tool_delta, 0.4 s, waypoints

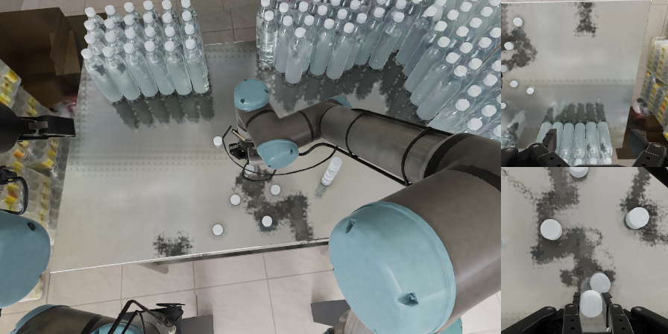R -7 823 409, 0 100 0, -99 0 -11, 28. L -369 453 279, -5 88 46, -99 0 -10, 87. Camera 866, -2 91 42, 100 2 0

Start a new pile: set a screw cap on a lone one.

R517514496500500500487
